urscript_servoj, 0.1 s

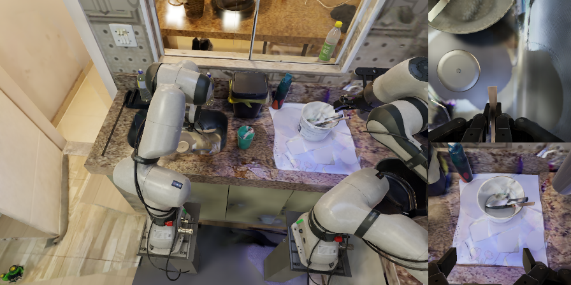R joints 39 -80 -36 -160 -48 107 27, 344 -365 565, 45 1 -89, 1 -100 0, 89. L joints -14 47 11 -118 -7 167 -91, 572 305 90, 6 11 -99, 100 1 7, 11. Camera -316 74 1241, 57 6 -82, 9 -100 -1
servoj([0.6822, -1.4004, -0.6349, -2.7847, -0.8372, 1.8631, 0.4704]) # right
rq_move(1) # right
servoj([-0.2489, 0.8187, 0.1912, -2.0634, -0.1292, 2.9228, -1.5917]) # left
rq_move(224) # left

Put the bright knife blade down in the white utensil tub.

rq_move(0) # right
servoj([-0.2468, 0.8153, 0.1911, -2.0664, -0.1289, 2.9203, -1.5889]) # left
rq_move(255) # left
